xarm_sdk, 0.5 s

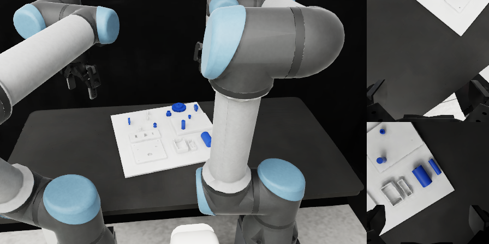R 435 -172 299, 0 -1 -100, -40 -92 1, 85. L 329 248 318, 0 0 -100, -69 -73 0, 85. Camera -576 66 824, 81 -10 -58, -13 -99 0
right.set_servo_cartesian([435.5, -171.7, 299.1, 179.6, -0.3, -23.4])
right.set_gripper_position(849)
left.set_servo_cartesian([329.2, 247.6, 317.9, -179.8, -0.2, -43.4])
left.set_gripper_position(849)

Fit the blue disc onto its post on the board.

right.set_servo_cartesian([568.6, -57.6, 266.5, 179.9, -0.2, 1.7])
left.set_servo_cartesian([329.1, 247.7, 317.8, -179.8, -0.1, -43.4])
